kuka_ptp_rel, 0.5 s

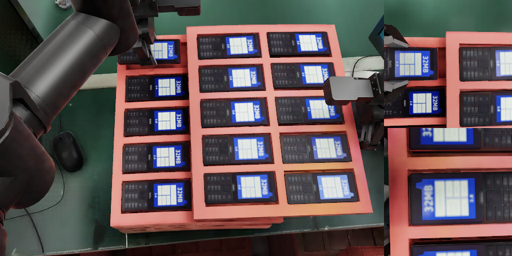R joints -38 -61 58 -99 6 32 68, 424 -327 139, 1 17 -99, 100 -4 0, 107. L joints -73 7 -83 -39 -1 27 -72, 598 84 193, -1 -14 -99, -100 4 0, 55. Camera 159 27 914, 34 -2 -94, -7 -100 0

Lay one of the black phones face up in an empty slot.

L: PTP_REL {A1 0.54, A2 -4.39, A3 -0.07, A4 7.51, A5 -0.06, A6 -3.11, A7 1.08}
L: GRIP(44.0)
